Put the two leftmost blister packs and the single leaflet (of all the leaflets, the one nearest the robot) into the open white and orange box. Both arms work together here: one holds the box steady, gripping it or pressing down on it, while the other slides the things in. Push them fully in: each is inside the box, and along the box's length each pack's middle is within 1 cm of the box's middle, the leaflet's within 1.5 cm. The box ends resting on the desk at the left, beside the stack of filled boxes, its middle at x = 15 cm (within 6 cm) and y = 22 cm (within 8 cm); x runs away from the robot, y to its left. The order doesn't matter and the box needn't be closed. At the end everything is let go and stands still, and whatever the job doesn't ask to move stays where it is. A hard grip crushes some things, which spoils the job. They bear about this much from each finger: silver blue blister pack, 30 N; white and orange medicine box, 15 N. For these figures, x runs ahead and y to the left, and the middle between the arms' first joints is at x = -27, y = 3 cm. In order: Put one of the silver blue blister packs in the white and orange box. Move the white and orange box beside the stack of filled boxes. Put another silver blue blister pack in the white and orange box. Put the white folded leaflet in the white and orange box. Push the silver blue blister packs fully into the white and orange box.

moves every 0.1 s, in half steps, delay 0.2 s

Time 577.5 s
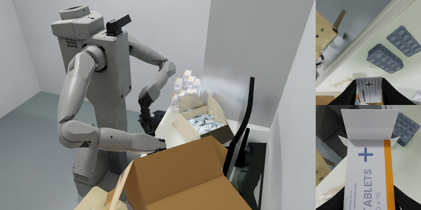C534 R494761511478576561593499536051e405685460 L485762552513594468593500537033e517707672

R513502512 L505494483
R510500511 L505496485
R512502509 L505494485
R512502509 L507494485
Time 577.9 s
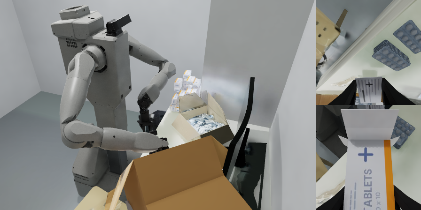C534 R497761514478576561593498536051e407686460 L485763550512594468593500536033e516708669

R509502507 L507494489
R504502505 L506492492
L506490494
L507490495
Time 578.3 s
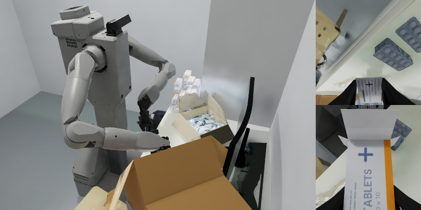C534 R498761515478576561593498536051e409687461 L484763549512594468593500536033e516708668

L507492495
L507492495
L505494496
L502496499
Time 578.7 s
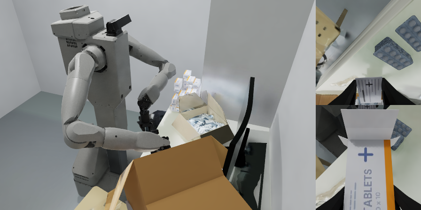C534 R498761515478576561594499535051e409687461 L485762548512594468593500536033e517708667

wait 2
L502500495
L502500489
L505500479
L507500472499498498500
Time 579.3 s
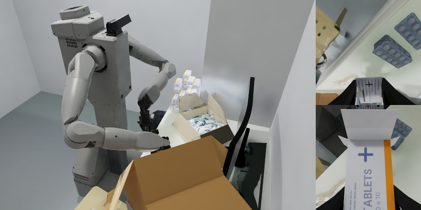C534 R498761515478576561594499535051e409687461 L486762547513594468593500536033e517708666

L508500469
L507500468498498501500
L511498466
L514498461
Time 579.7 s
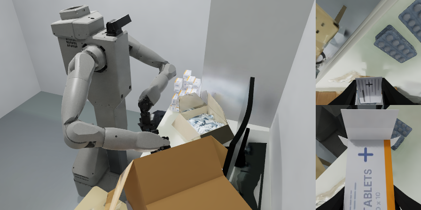C534 R498761515478576561594499535051e409687461 L487763542513594467593500537033e517708661

L514494457e510486458
L514494455e514482455
L513492466
L508498480
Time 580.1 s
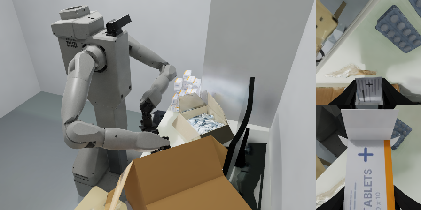C534 R498761515478576561594499535051e409687461 L491761533513593467593500537033e518707655

L499502496500500500514
L496502501501498502509
L490494519497502499500
L483486536493504498500e510490539
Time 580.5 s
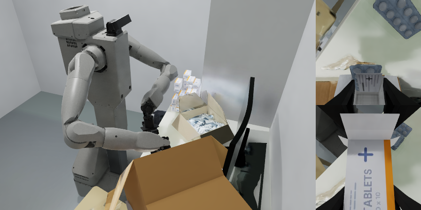C534 R498761515478576561594499535051e409687461 L492760531514593467593500537043e519705654

L484494540493504498495
L495510538497500499495
L498516535494498496495
L487520541492500496495
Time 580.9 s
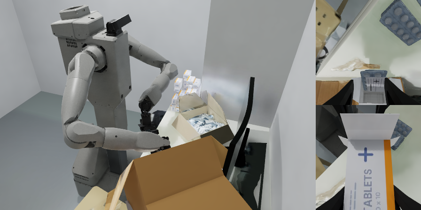C534 R498761515478576561594499535051e409687461 L489759537514592463594500535038e520704659

L484538533496500499495
L487556524499498503495e467540533
L500548500501498502495e466542512
L497542492501500504495
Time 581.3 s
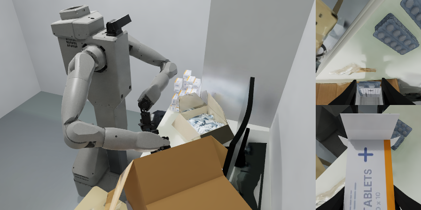C534 R498761515478576561594499535051e409687461 L488764541517589459594499535031e518706664

L503526480503500501495
L511504466500500500495
L509498461498500501495
L512496462497500499495e496506470
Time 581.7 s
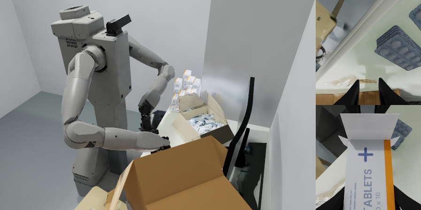C534 R498761515478576561594499535051e409687461 L489770537515590460593500535022e514711662

L513500466500500500495
L507502468500500500495
L505502473500500500495
L503502478
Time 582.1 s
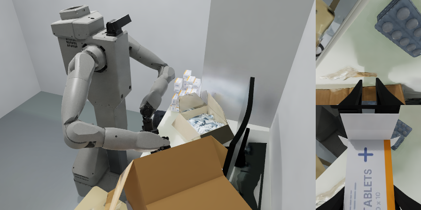C534 R498761515478576561594499535051e409687461 L491769531516590459593500536015e514711657

L503500486
L506500492
L501494502
L496488512
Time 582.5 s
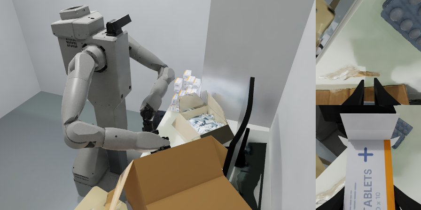C534 R498762514478577560594499535051e409687461 L491770529515590460594500535013e514711655

L492478526
L488470538496500499500
L491462546488498496500
L492456550482498492500
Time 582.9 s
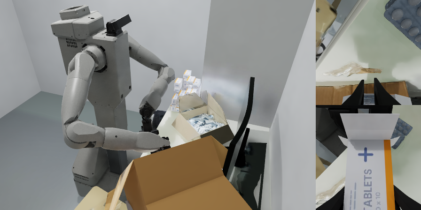C534 R498762515478577560594499535051e409687461 L489766532514590458594501534013e515711659

L492462543485498493500
L493472534488500496500
L494490519495500498500
L496502512e490508514
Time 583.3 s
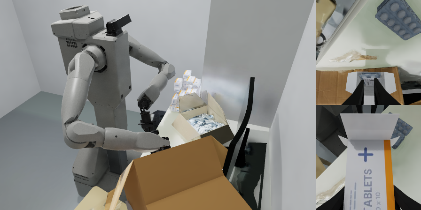C534 R498762515478577560594499535051e409687461 L489756538520583448593500536013e515709668

L496504506e490510508
L494508506
L498504505
hold
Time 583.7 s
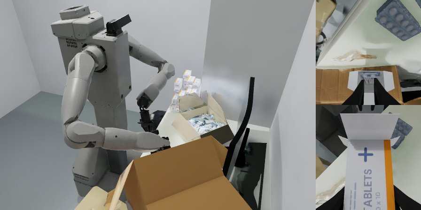C534 R498762515478577560594499535051e409687461 L487757540519583448594500535013e515710670

hold
hold
hold
hold
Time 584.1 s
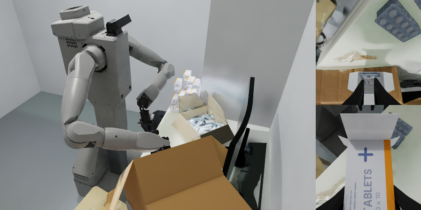C534 R498761515478577561594499535051e408687461 L487757540519583448594500535013e514710672

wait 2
R498498513503506501500 L498496513
R497498527504510501500 L497492529501498502500
R492498548509516501500 L497484552503494503500
R486500560511520502500 L499482568506492504500
R484500555510518503500 L495484563504494505500
R484500555511518502500 L498484565506496504500
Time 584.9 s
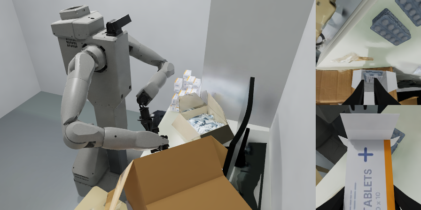C534 R498761524484573566597498525051e407688461 L487754548520584450593500538013e514709677

R486500560512520504500 L498482571506494504500
R486498562512520504500 L498480571505494502500e485490565
R486500567511522502500 L500488572506492504500e484488567
R487498571511524502500 L497496575506492506500
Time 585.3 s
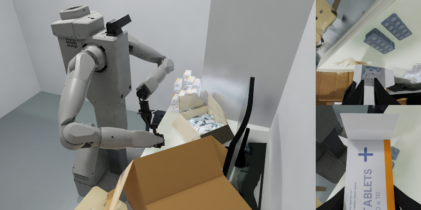C534 R495761537494566574600498510051e402690462 L487749563521586454591501542013e513706690

R487498560510520503500 L500496566506492504500
R492500560507522502500e477524513 L505498566508492504500
R503500567504526501500e478528516 L503500569509490507500
R498504565504522501500 L505500560506492506500
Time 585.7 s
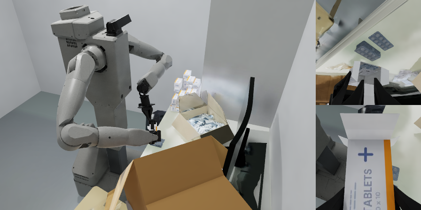C534 R494761548504563578600499495051e399692463 L487748574520589458589502546013e510703700

R494504572505520502500 L508500563506490504500
R501504574501524504500 L507498568506490506500
R503502563501520502500 L505498560506492506500
R503498569502520499500 L507500561508492504500
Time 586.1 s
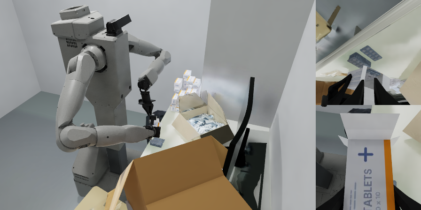C534 R496761561520562576597499475051e396698466 L488748588519592464585503553013e507697712

R507502572502526499500 L505500566508490506500
R500502566503520501500 L502498559506492506500
R500500572503520503500 L508500565508490504500
R507500572503526501500e492560548 L507500568508490506500
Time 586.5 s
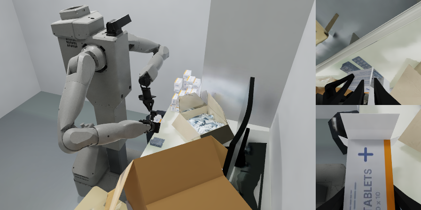C534 R497762574532562572592499460051e396705471 L489748600518594470582503557013e503691722

R507498566502522499500e489556546 L504500558506492506500
R504502575503522501500 L508500557506492504500
R506510576501524504500 L510502558506490506500
R508504565503518501500 L506502547506492506500
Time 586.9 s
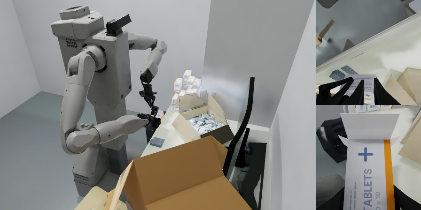C534 R501763585545562564583498444051e395715480 L490747612517595475578502562013e499684731

R517506564503518503500 L512504547506492504500
R534514558499524504500 L512504547506492504500
R532510542499518503500 L508504535504494505500
R532510552501516502500 L512504540506494504500
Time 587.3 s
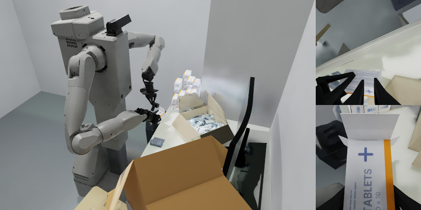C534 R505764597553563557574499432051e397726492 L492748621515597480574502567013e494678738

R538518548499522503500 L514504544506494504500
R533518539499518504500 L513504536505494502500
R530514553502516506500 L514506540506492504500
R540516552498522505500 L516506543506492506500
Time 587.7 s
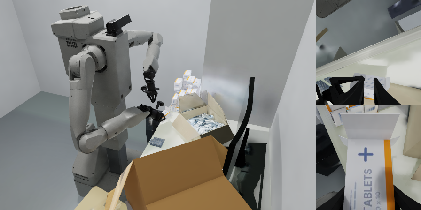C534 R511767604558564550565499424051e400734504 L494749628514598484572501569013e491673742

R537516538497520503500 L513504536503494503500
R530518549500514506500 L520504544505492502500
R535526545495516510500e541522566 L518506551506490504500
R532542531491512516500e552512549 L521508558508490506500
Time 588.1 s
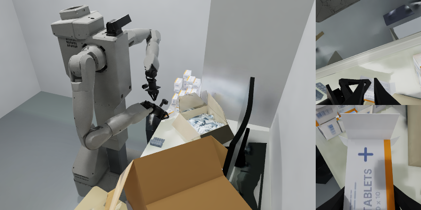C534 R517769612562567541556500417051e404741518 L495750635511599487569502572013e487668747

R530532525491502516500 L523506558508490506500
R523522511494500508500 L519504540506492504500
R518520502497502503500 L514502527503494501500
R507518495e524492483 L507500513
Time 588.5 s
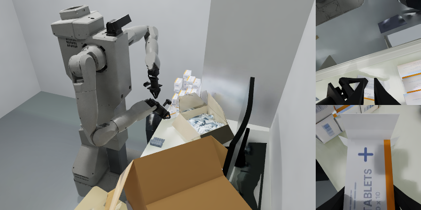C534 R522777618556575534552500414051e411743526 L499751646508599494564500577013e482663751

R503512497e527488475 L503500503
R506502494498500501514
R507498491498500501511
R504500494499500498507e514492485
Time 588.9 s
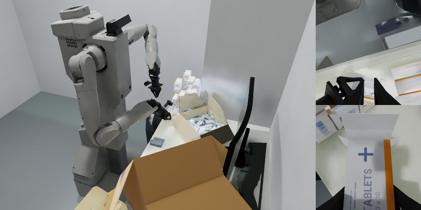C534 R522779618556576534552500414054e414742525 L499751647508600494563500577013e481661752

Re512494485
R499488490500500500507
R492476488500502500507
R483468489500500500505
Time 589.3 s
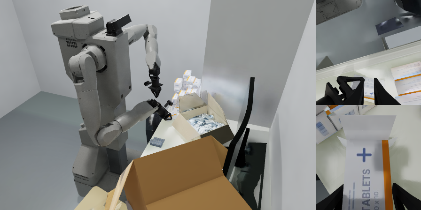C534 R523779617556576533551500414063e416741523 L499751647508599494563500577013e481661752

R477470495e512484462
R479476495e521480457
R492476488
R500476487
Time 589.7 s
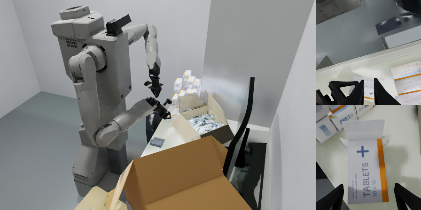C534 R519773616555577534552500414067e416739519 L499751647508599494563500578013e481661752

R494484494e523482468
R489488498e530478464
R494486494
R505480485
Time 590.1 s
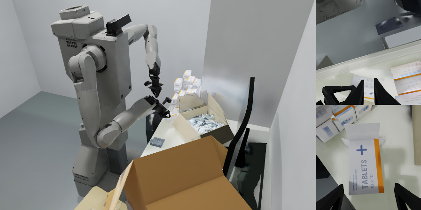C534 R516771616554577534552501415067e418737515 L499751647508599494563500578013e481661752

R498488494e526480472
R494494500e527480473
R501494497
R508494493
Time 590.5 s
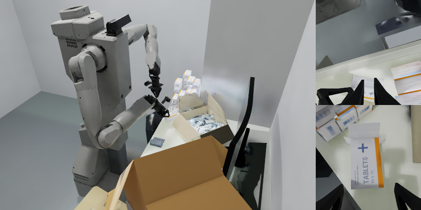C534 R516768614555576534552500415067e421735511 L499751647508599494563500578013e481661752

hold
hold
hold
hold
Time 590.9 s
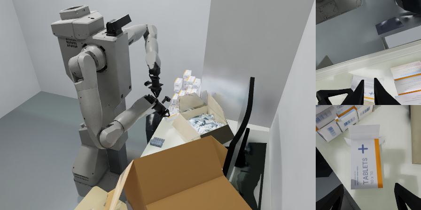C534 R518768613556576533551500414067e423734509 L499751647508599494563500578013e481661752

hold
hold
hold
hold
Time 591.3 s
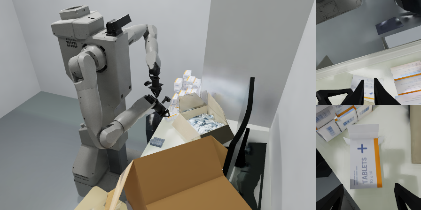C534 R517768613556576533551500414067e423733509 L499751647508599494563500578013e481661752

hold
hold
hold
hold
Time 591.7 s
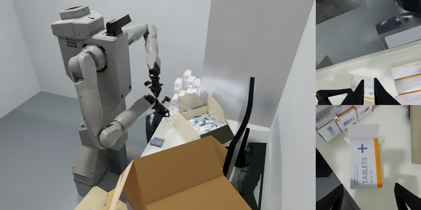C534 R517768613556576533551500414067e423733509 L499751647508599494563500578013e481661752

hold
hold
hold
hold
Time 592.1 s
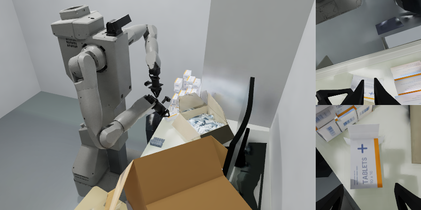C534 R517768613556576533551500414067e423733509 L499751647508599494563500578013e481661752

done
